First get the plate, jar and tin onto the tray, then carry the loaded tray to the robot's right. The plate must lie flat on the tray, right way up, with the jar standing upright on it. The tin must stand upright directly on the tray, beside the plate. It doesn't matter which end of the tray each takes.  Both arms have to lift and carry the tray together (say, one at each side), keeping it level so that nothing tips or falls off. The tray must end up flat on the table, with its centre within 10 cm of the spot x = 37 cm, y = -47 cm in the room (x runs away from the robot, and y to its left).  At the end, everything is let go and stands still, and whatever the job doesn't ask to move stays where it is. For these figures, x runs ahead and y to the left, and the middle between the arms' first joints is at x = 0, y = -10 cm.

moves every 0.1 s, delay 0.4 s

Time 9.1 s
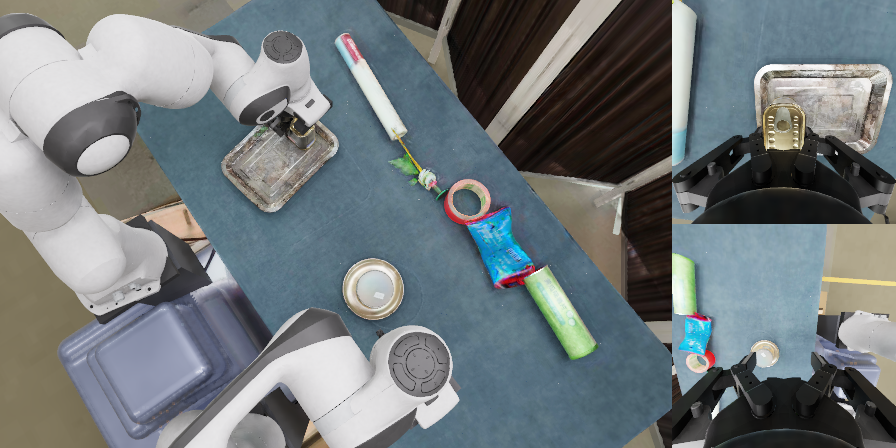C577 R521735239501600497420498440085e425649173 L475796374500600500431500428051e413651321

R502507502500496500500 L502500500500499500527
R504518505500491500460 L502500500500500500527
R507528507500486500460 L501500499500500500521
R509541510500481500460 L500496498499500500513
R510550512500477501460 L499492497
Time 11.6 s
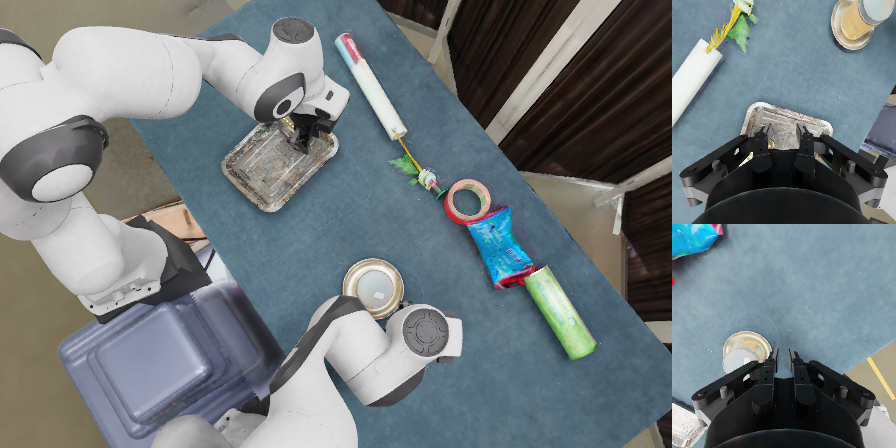C577 R531782251501600500496500400017e462642197 L486780353504597477459481411031e407647312

R506518505513488503500 L511508453487481505500
R506513504511490502500 L508506459489484505500
R506512503512489502500 L508508456488483506500
R505512502514489503500 L509508452487482506500
R505510502513491503500 L506507458489484505500
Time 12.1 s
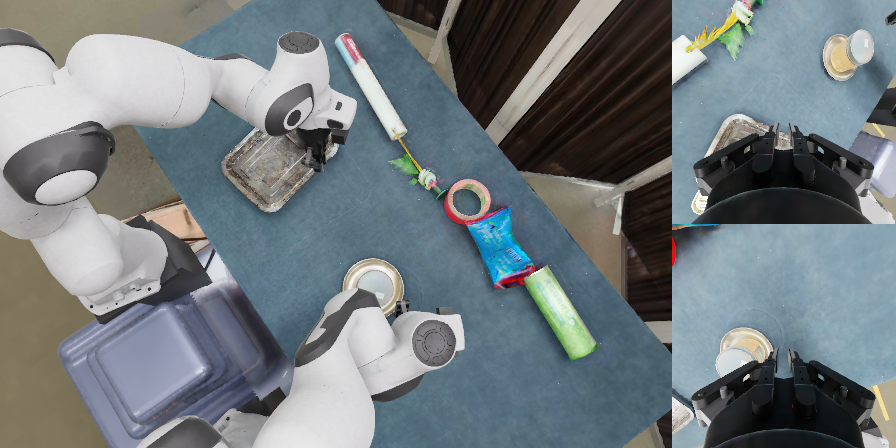C577 R532789254496599511512511401017e469644204 L491782341509594466478468408017e410647312

R504511501514490504500 L507508455488484505500
R502511502515489506500 L509509454488482505500
R502509503513490505500 L507508461490484505500
R502510503515490505500 L508510458490483505500
R502510504516489506500 L510511456489481505500
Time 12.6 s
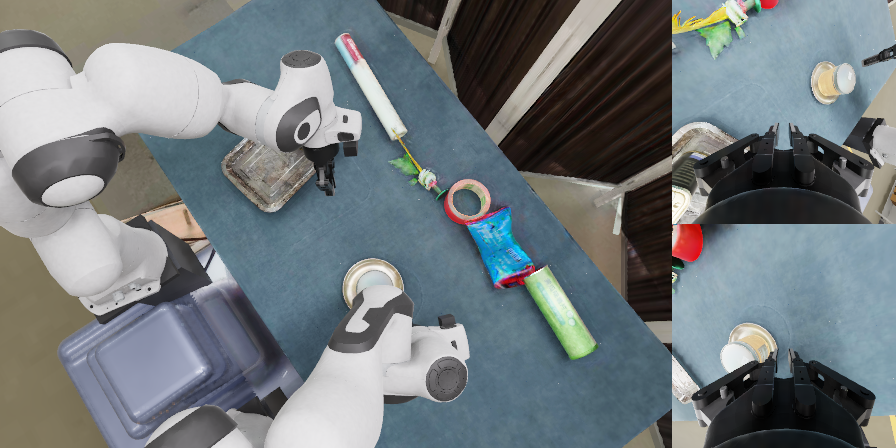C577 R533792254491596527522528407017e473645206 L497785328515588455496455411017e413649312

R502510504514491505500 L507510462491484505500
R503510503514491505500 L507514462491484506500
R503510503514492505500 L507516465491485506500
R502510503514492505500 L507517467491485505500
R503509502511494504500 L503514474494489505500
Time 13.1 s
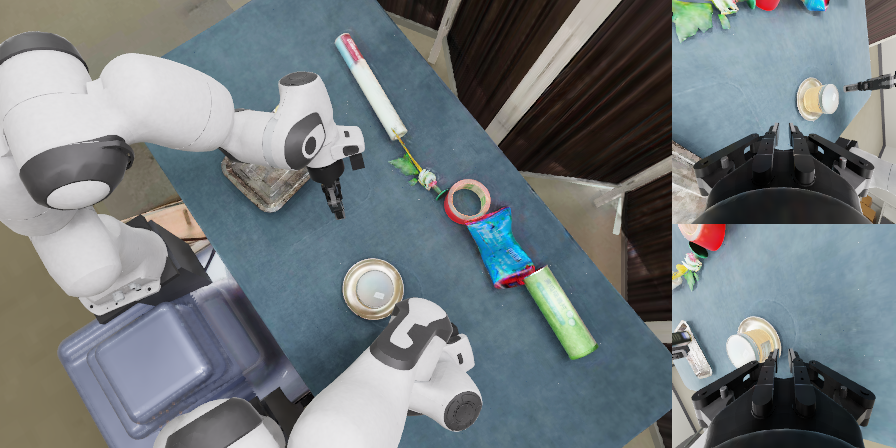C577 R532794254481589542531546417017e478646208 L502787314524581447514443419017e416650312

R504508502509495503500 L502514478495491504500
R503507503508496503500 L502513481495492504500
R502506504507496502500 L503512482495493503500
R502506503507497502500 L503512483496494503500
R502505502506497502500 L504511485497495502500
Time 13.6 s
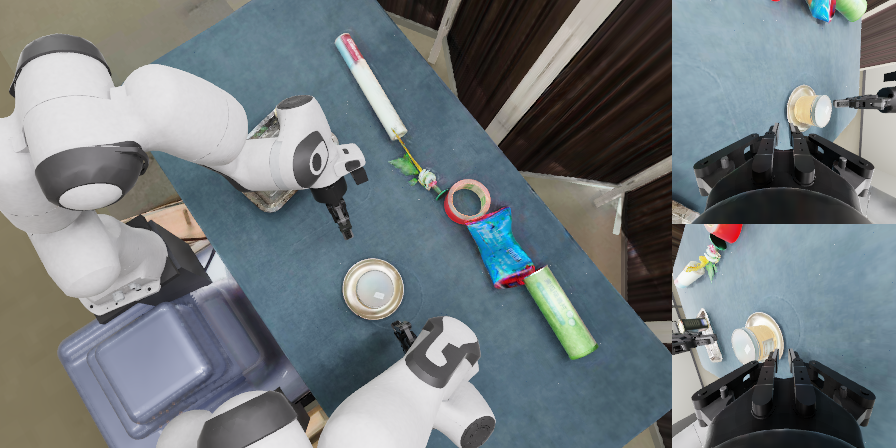C577 R533796254473581551535558427017e484649209 L505792306530577443527436428017e420652313

R502505502506498502500 L504509486497496502500
R502505501506498502500 L504508486497497501500
R502505501505498502500 L504508487498497501500
R502505501505498502500 L504508487498497501500
R503504501504499502500 L503506489
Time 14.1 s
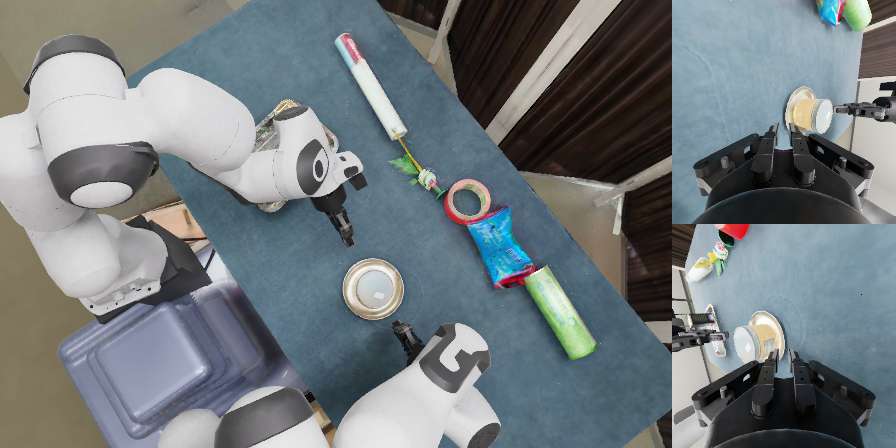C577 R533797255469578555537563432017e487650209 L506796302534574442535433434017e423654314

R502504502503499501500 L502504490
R502503501 L502503491
R501503501 L502502492
R501503501 L501501492
R501503501 L501501492
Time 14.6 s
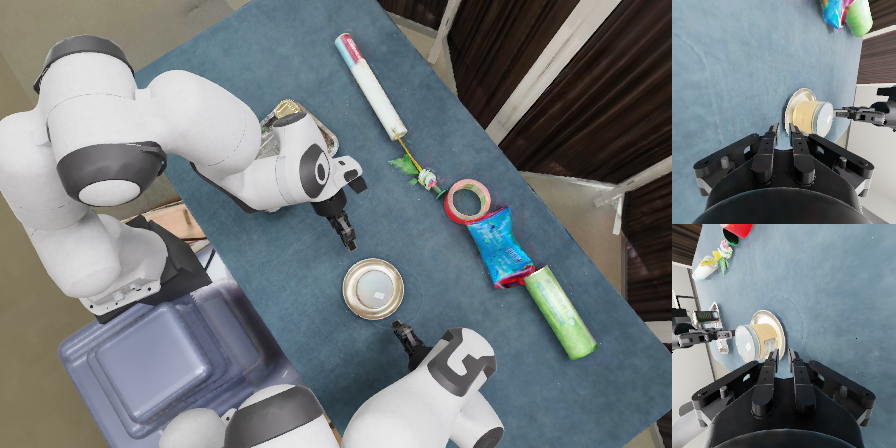C577 R533797255467575557538566435017e489651210 L507798301536573442537432437017e425655315

R501503501 L500501492
R501503501 L500501492
R501503501 L500501492
R502502501 L500501492
R501501500 L500501492
L500502492
L500501494
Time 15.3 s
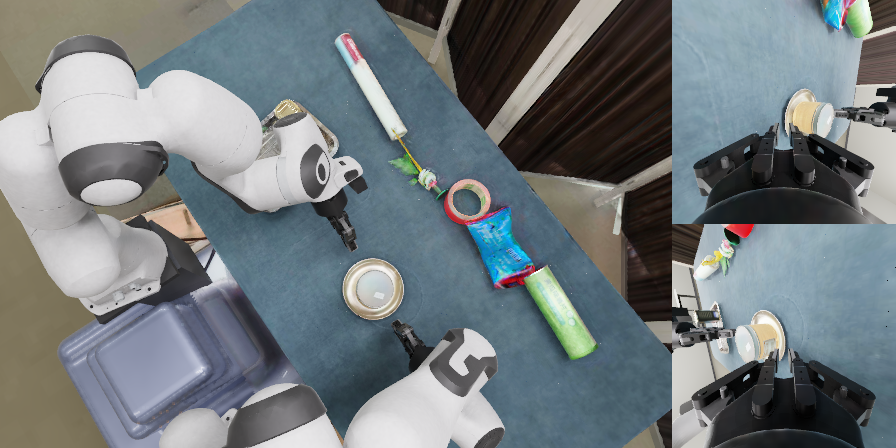C577 R533798255467575558538567436017e490652210 L507798301536573442537432437017e425656315

L500501497
hold
hold
hold
R499502503 L501503498
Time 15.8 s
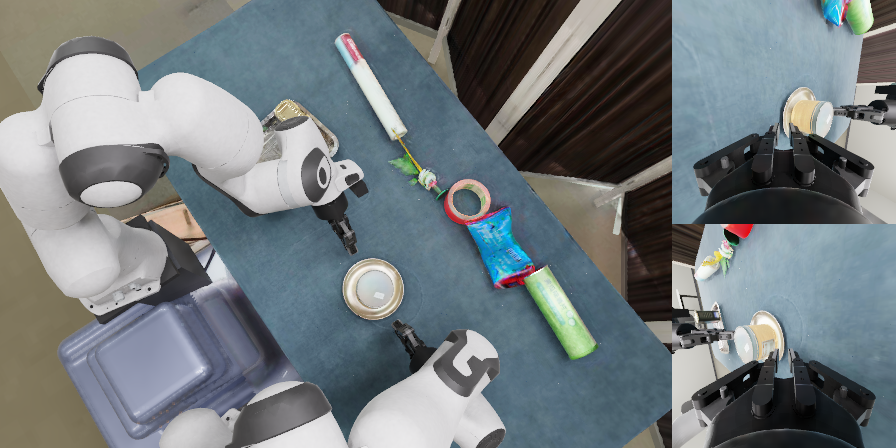C577 R533798255466574558538567436017e491652210 L507798299535573442537432437017e426656314

R497506506 L503507495
R495511509 L505511492
R493514511 L506514490
R493516511 L507514490
R495516510 L506513492
R496515509 L506511494
R498513507 L505508496
R498512506 L505507496
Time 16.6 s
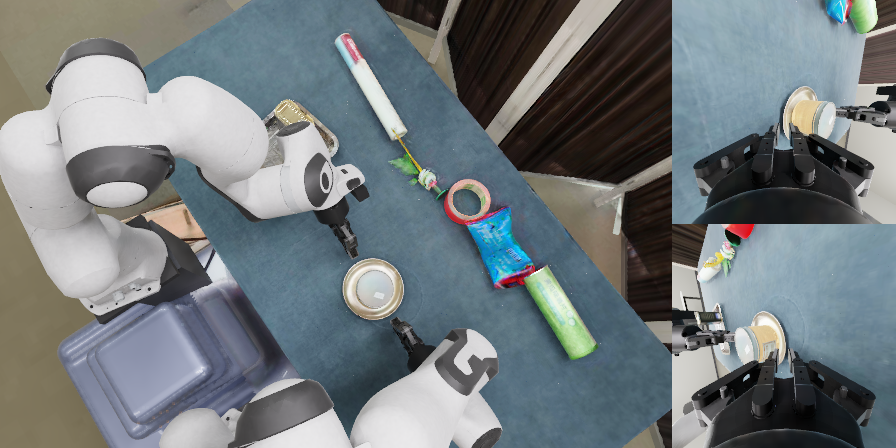C577 R532800257466573560537569437017e492653211 L508801296535574442538432437017e428657315

R499513506497499498500 L505507496
R499511504497499498500 L504505497
R499511504497500498500 L504504497
R499511503497500498500 L503504498
R500509503497500498500 L503503499
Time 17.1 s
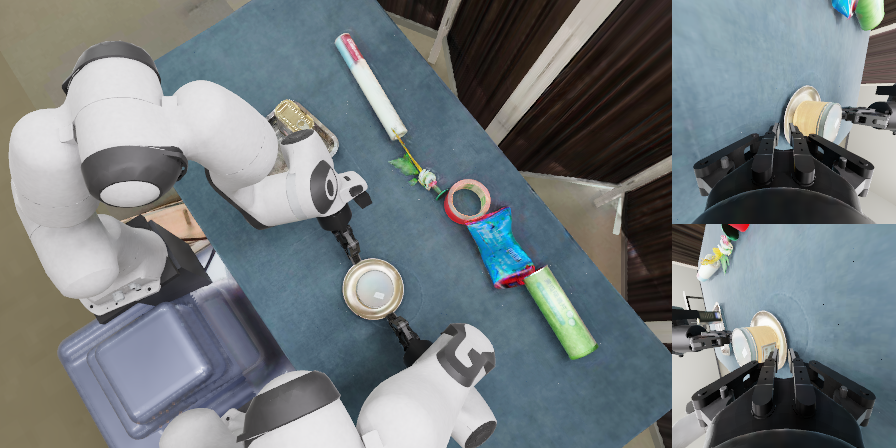C577 R530803260465572560536570438017e494655213 L510804294535573442538432437017e431660315

R500508502497499498500 L502502499
R500507501496499498500 L502501499
R500507501496499498500
R500506501496499498500
R500506501496499498500
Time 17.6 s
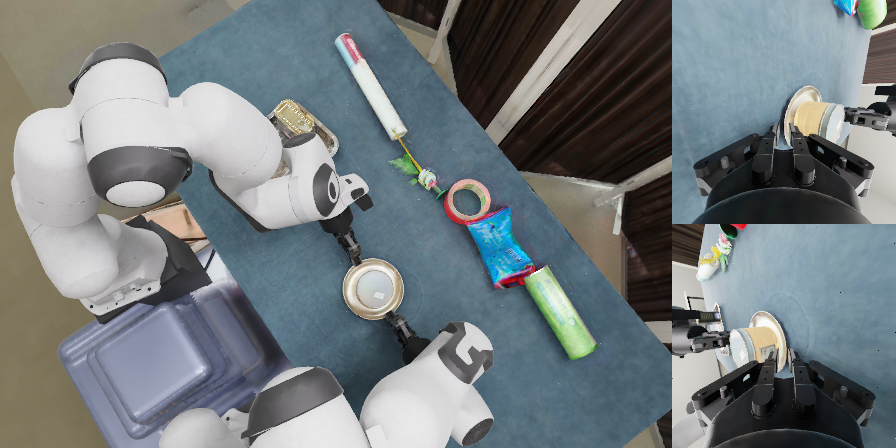C577 R530804261465571561536570438017e495656214 L510806293535573442538432437017e432661316

R500506500496499498500
R500506500496500498500
R500506500496500498500
R500506500496500498500
R499506500497500498500
R499506500497499498500
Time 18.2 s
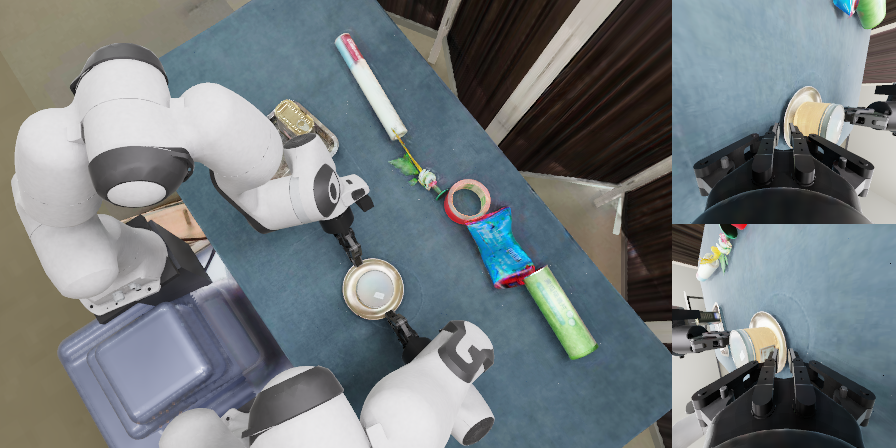C577 R530804261465572561536570438017e495656214 L511806293535573442538432437017e433661316

R498505501497499499500
R498505500
R499504500
R499504500
R500504500
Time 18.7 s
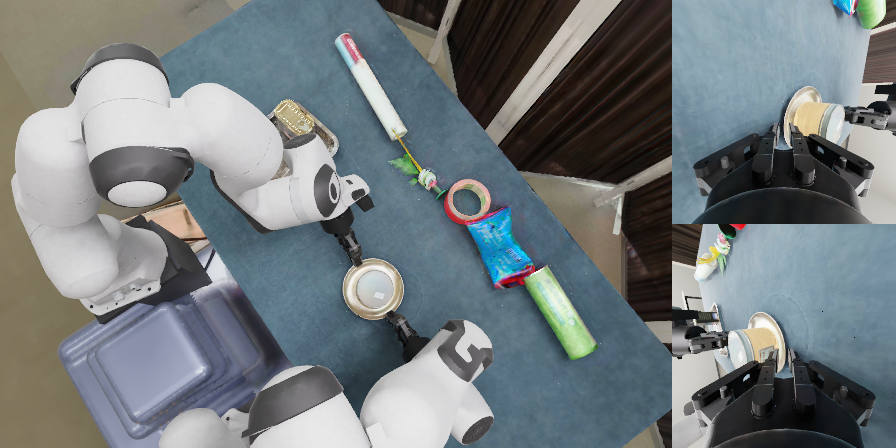C577 R530805261466572560537569438017e495656215 L511806293535573442538432437017e433661316

R500504500
R500504500
R500504500
R500504500
R499503500
R499502500
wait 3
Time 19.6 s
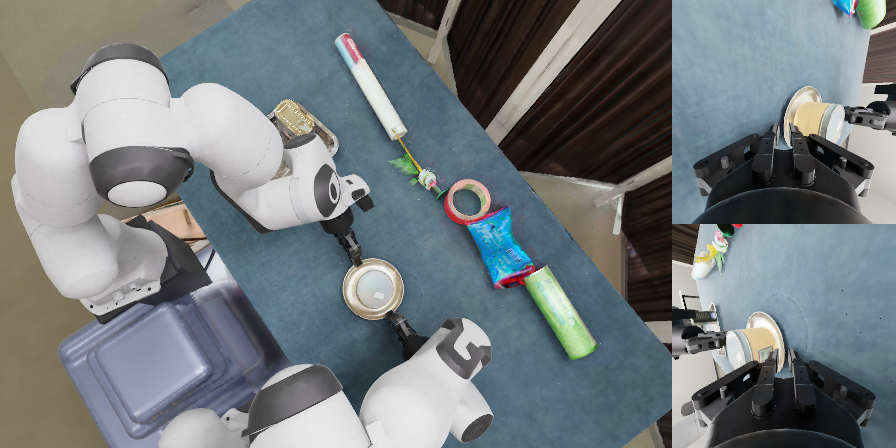C577 R530806261466573559538568437017e495656215 L511806293535573442538432437017e433661316

R499500501 L501500499
R498500502 L501500498
R497501504 L502501496
R497501505 L503501495
R496501506 L503501494
R497501506 L504502494
R497501506 L504502494
R497501506 L504502495
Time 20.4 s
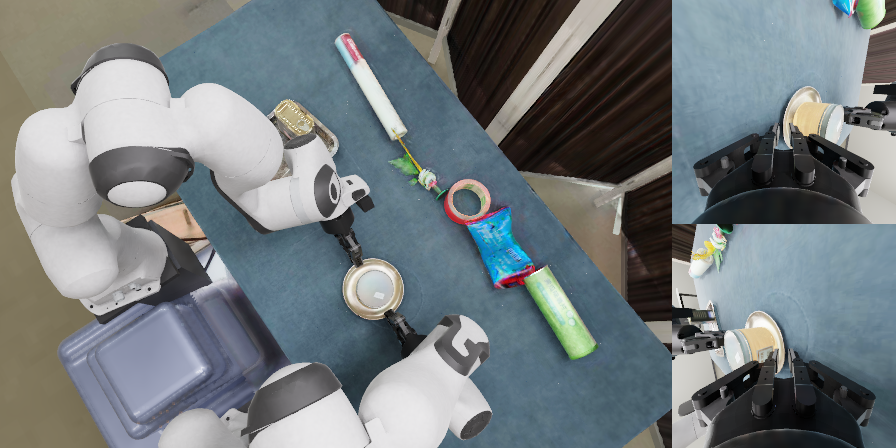C577 R530806262466574558539567437017e495656216 L511806293535573442538432437017e433661316

R498500505 L503502496
R499500503 L502501498
R500500502500502500495 L501501499500500500495
R500501502500502500495 L500501500500500500495
R500501502500502501492 L500502500499501500491
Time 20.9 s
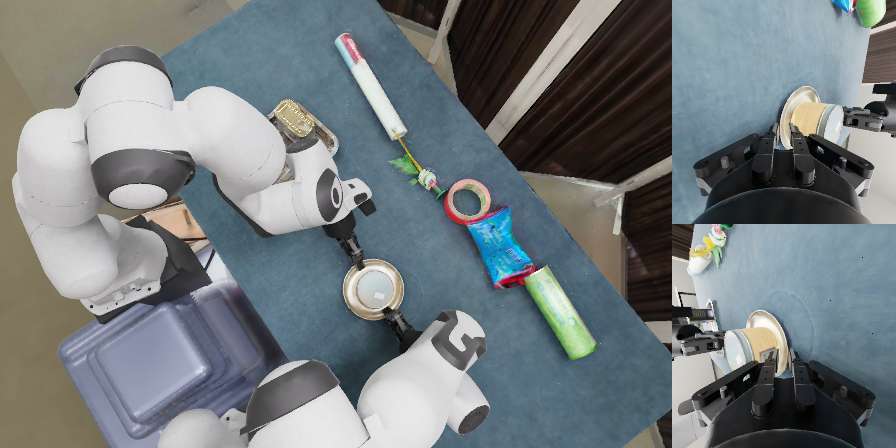C577 R528806263465574558539567437017e495657216 L512806291535573442537432437017e434662315

R499500502501501501495 L500501499499501500495
R499500502501501501490 L500501499499501500490
R498499503502501501493 L501500498499501500494
R498499504502501501494 L501499498499501500493
R498499504502501501495 L501499498499501500495
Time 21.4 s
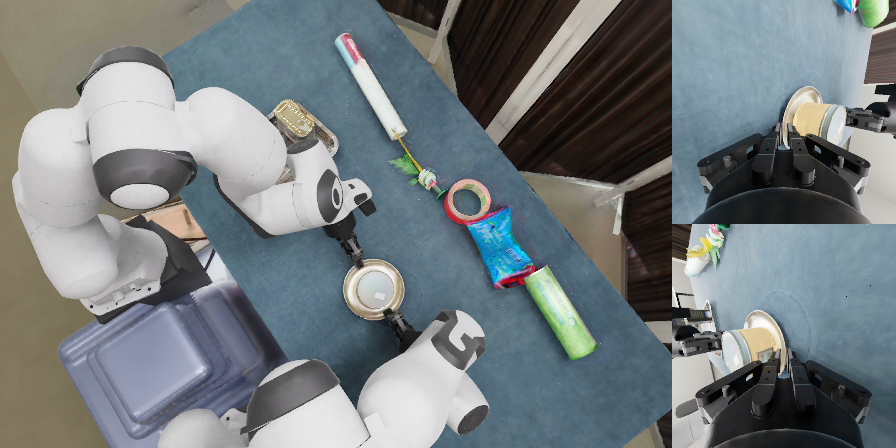C577 R529807262466575557539566436007e495657216 L512807292535574443538433436006e434662315

R498499504502501501495 L501499498499501500495
R498499504 L501499498499501500495
R498499504 L501499498
R498499503 L501499498
R498499503 L501499497
R498499503 L500499497
R498499503 L500499497
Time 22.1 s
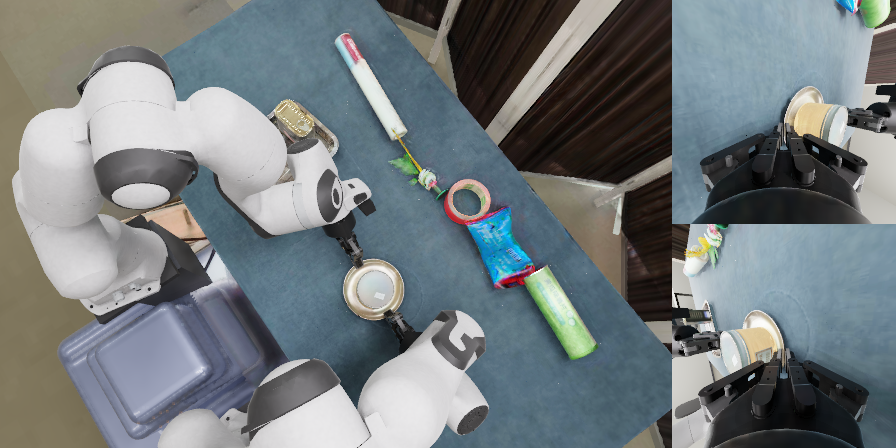C577 R529807262467575557539566436005e495657216 L512807292535574443538433436005e434662315

R498499503 L500499496
R498499502 L500500496
R498499502 L499500496
R498499502 L499500496
R499497501 L500498498
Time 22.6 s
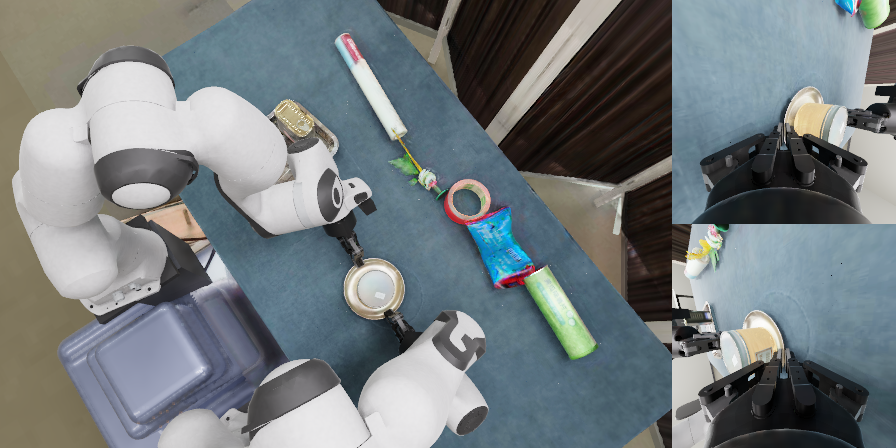C577 R529807263467575558538566436005e495657216 L512807292535574443538433436005e434662315

R500496500500500500495 L501497499500500500495
R499489502 L499490500
R498483504499498500495 L497483502500498500495
R494474511499495500495 L490475507500495500495
R490466519499492500495 L483467512500492500495
R483465529498487500495 L471465519500487501495
R477466537498483500495 L462467524500484501495
R477472533497485500495 L463473521500485501495
R475478535497484500495 L461479521500484501495
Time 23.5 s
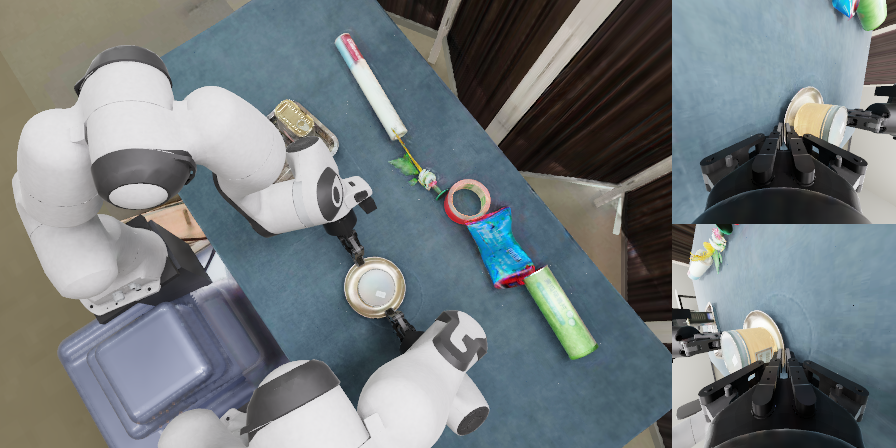C577 R530805264466574558539567437005e494656216 L512805294536575444539433436005e431660315

R474483535497483499495 L460484521500483501495
R476487534497483499495 L463487519500484501495
R475489537497483499495 L462489521500483500495
R475491540497482499495 L462490523501483500495
R476493541497482499495 L463491523501483500495
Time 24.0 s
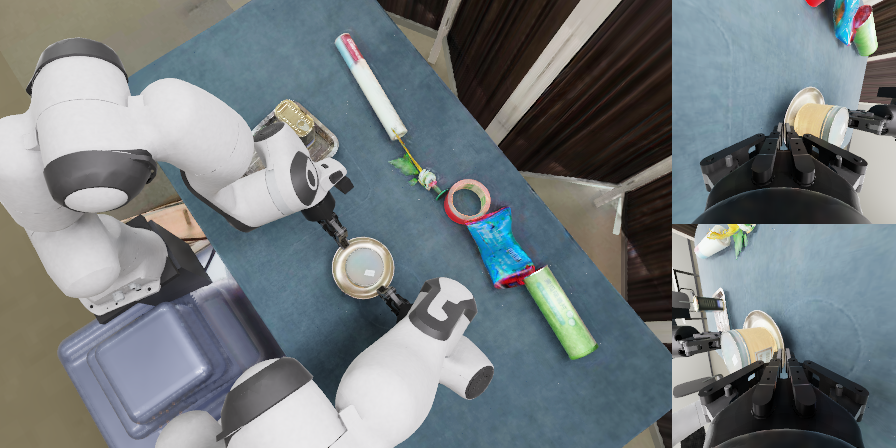C577 R523798277457575551550566445005e489654218 L501798303545576452551435444005e421653312

R475495542496482499495 L463492523501483501495
R475495543496481499495 L463492523501482501495
R476496543497481499495 L465492523502483500495
R476496543497481499495 L466491523502483500495
R476496544497482499495 L467491523502483500495
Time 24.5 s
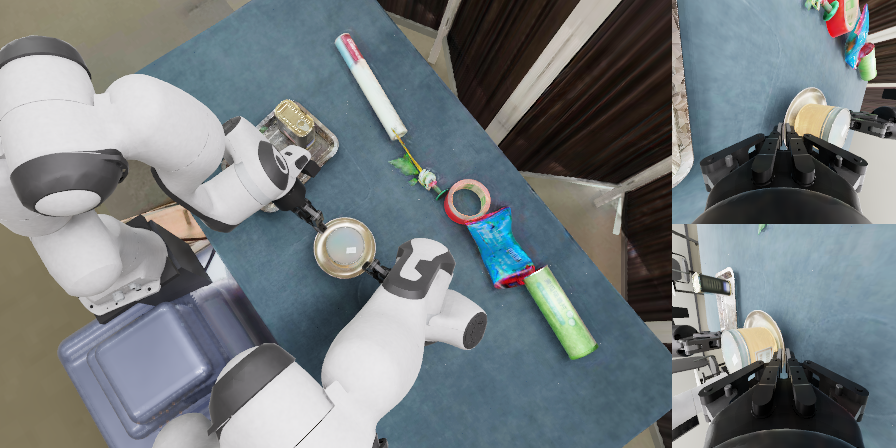C577 R515797292450576541562565455005e488656224 L488798313552577462562436455005e414648310

R476496543497482498495 L467491522501483500495
R476496544497482498495 L468491523501483499495
R475496544497482497495 L469491523501483499495
R476497543497483497495 L471491523501484499495
R475497543497484497495 L471491524502485499495
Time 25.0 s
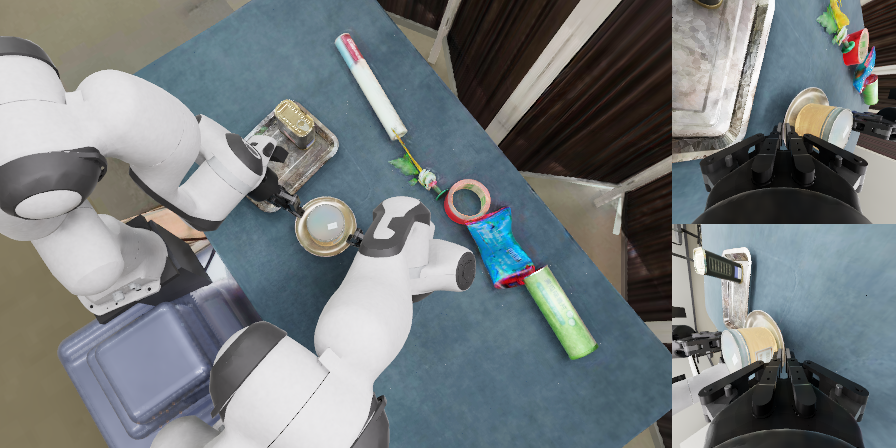C577 R506797307443577529570564469005e488660231 L475798322556579475572438469005e407646308

R475497543497485497495 L471490525502486499494
R478497538497488497495 L475490523502488499494
R477497538497489497495 L475490524502489499494
R476498538497490496495 L475490526501491499494
R480498532497492496495 L479490522501493499494
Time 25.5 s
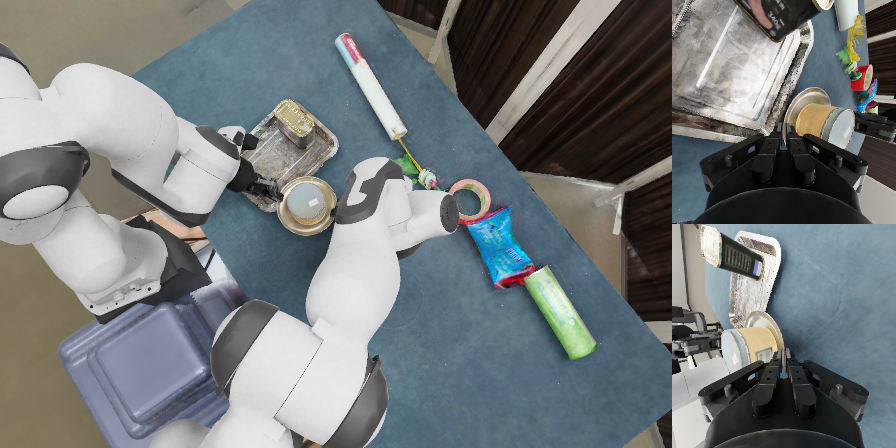C577 R497796323439578517576563483005e487665239 L463798331558580486578440483005e402644307

R478498534497493496495 L477490524501493499494
R476499535497493495495 L476491525501493499494
R481499529497494495495 L481490521501494499494
R481500529497494495495 L481491521500494499494
R481501529497494495495 L481492521500495499494
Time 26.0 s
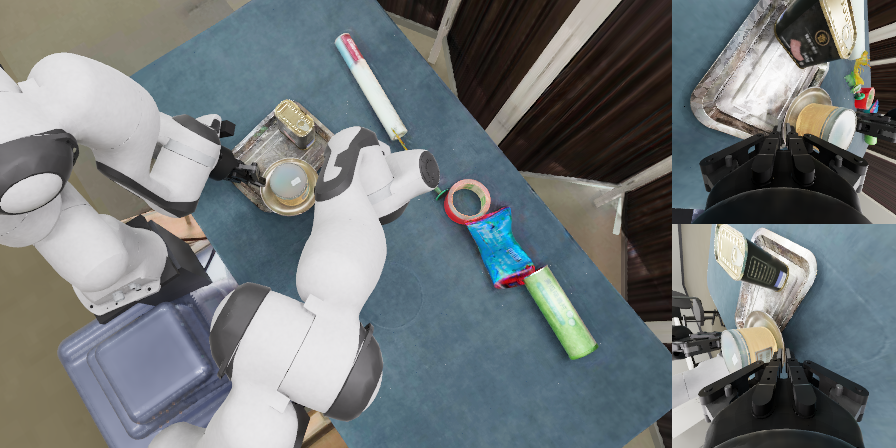C577 R487796335439578511578562491005e486671246 L454798340558581493581441491006e398643308

R484503526497495495495 L484494520500496499494
R486505523497496494495 L486496518500496499494
R491507518497497494495 L491499514499497500494
R495510513497499494495 L495502511
R499511510497499493495 L500504508499499500494
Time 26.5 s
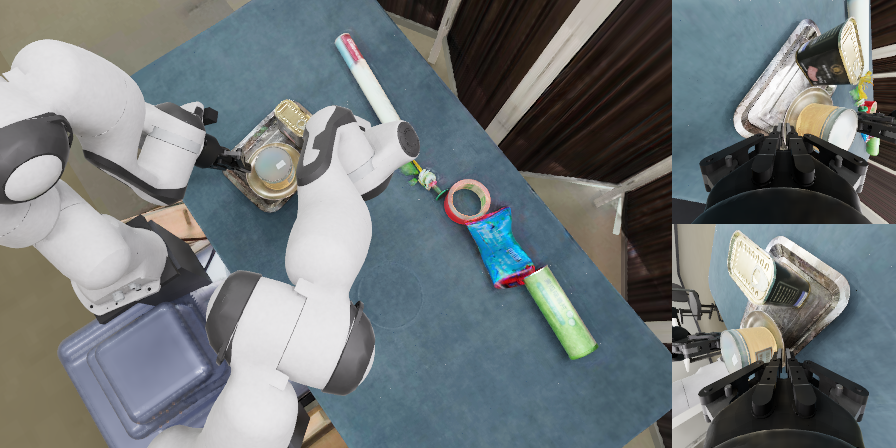C577 R479797346439579507579561496005e484675251 L445798349557582498582443495006e396643310

R501512508498500493495 L502505507
R503513507498500493495 L504506506
R504513506499500493495 L505507506
R504512506499500493495 L505507506
R505512506499500493495 L506507505
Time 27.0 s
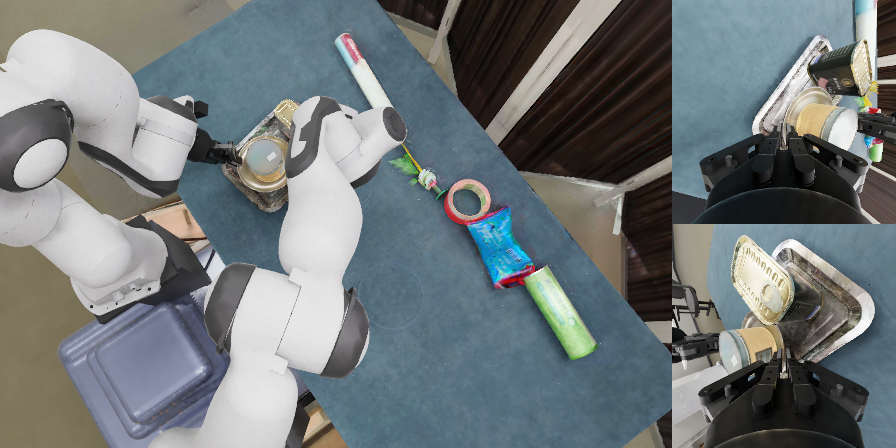C577 R475799350440580504580560497005e482679255 L441800352555583498583445498006e396644313

R505511506500500493495 L506506505
R505510506500500493495 L506506505
R506508506500499493495 L506505505502499497494
R506507506500499493495 L507504505501499497494
R506505506500499493495 L507502505501499497494
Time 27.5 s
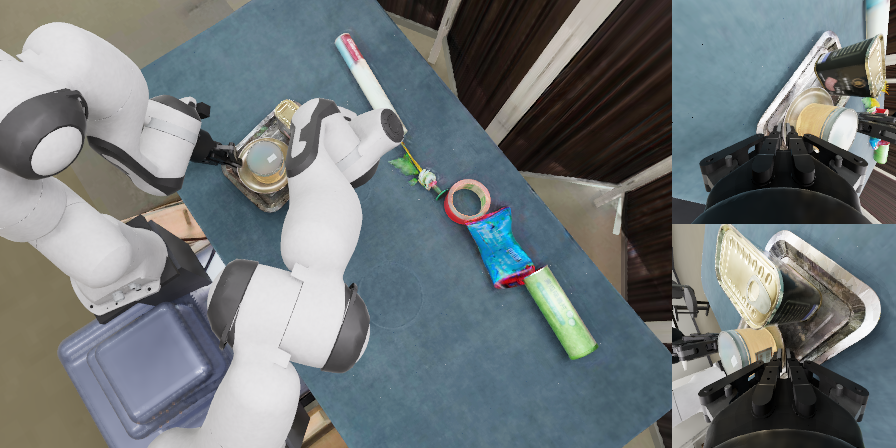C577 R474803350440580504580560496005e483682256 L440804352554584497584446497006e399646317

R506504506500499493495 L507500504501499497494
R506502505500499493495 L506499504501499497494
R506501505500499493495 L506498504501499496494
R505500505500499493495 L506497504501499496494
R505500505500499493495 L506497504501499496494
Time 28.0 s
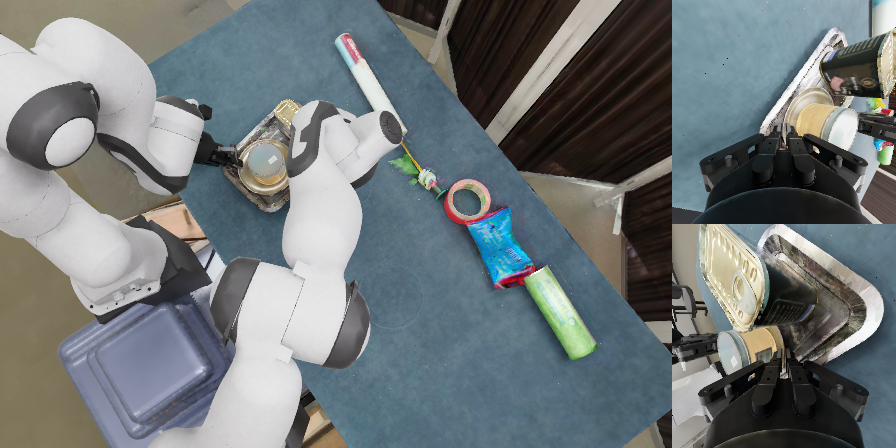C577 R474806350440580503580560496005e483683257 L440806352553585497585447497006e402647320

R505500505500499493495 L506497504501499496494
R505500505500499493495 L506497504501499496494
R505500505500499493495 L506497504501499496494
R505501504500500494495 L506497503501499497494
R504501502500501496495 L505497502
R503501500 L504497500
R503501499 L504497499
R503501498 L503497499
